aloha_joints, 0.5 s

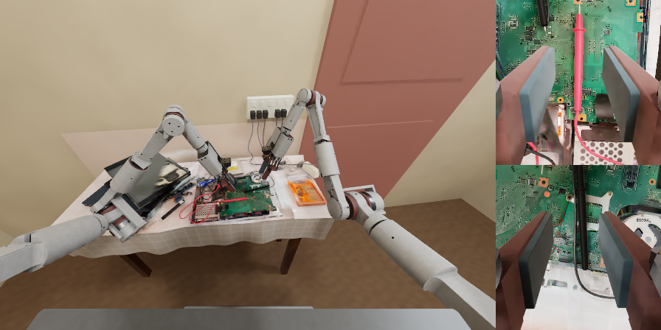R joints 166 -101 -90 -51 24 127 -80, 618 -63 118, -11 35 -93, 96 27 -1, 28. L joints -140 -88 136 -107 -54 109 7, 553 65 116, 7 -39 -92, -99 -17 0, 30. Torso joints 360. Base. Head 0 39. Camera 110 0 583, 77 0 -64, 0 -100 0
[-2.441, -1.530, 2.381, -1.860, -0.939, 1.901, 0.115, 0.38, 2.889, -1.770, -1.575, -0.894, 0.417, 2.216, -1.398, 0.36, 0.360, 0.000, 0.000, 0.000, 0.000, 0.679]

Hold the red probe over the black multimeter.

[-2.469, -1.524, 2.353, -1.869, -0.964, 1.926, 0.111, 0.38, 2.894, -1.884, -1.308, -0.937, 0.080, 2.273, -1.558, 0.38, 0.380, 0.000, 0.000, -0.001, 0.000, 0.679]
